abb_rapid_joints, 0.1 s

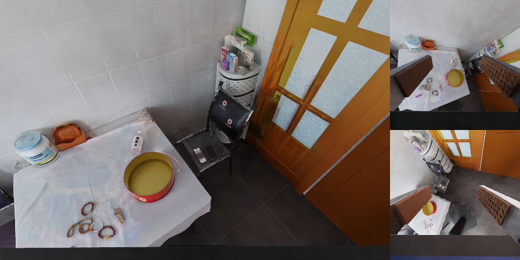R joints 98 -44 -148 -57 -145 -83, 246 -510 760, 55 0 -84, -54 -76 -36, 75. L joints -94 -71 -144 103 -128 148, 328 528 760, 78 -3 -62, 30 -86 41, 75. Torso joints 387. Base. Camera 26 1 1013, 66 1 -75, 0 -100 -1
T_ROB_R: MoveAbsJ [97.7,-43.9,-147.7,-56.9,-144.9,-82.7], vmax, fine, tool0;
T_ROB_R: g_MoveTo 75.2;
T_ROB_L: MoveAbsJ [-94.2,-70.6,-143.5,103.2,-128.2,148.4], vmax, fine, tool0;
T_ROB_L: g_MoveTo 75.4;
Set_torso [387.0];
Set_base [0.0,0.0,0.0];

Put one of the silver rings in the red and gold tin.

Set_base [10.1,0.4,-1.0];
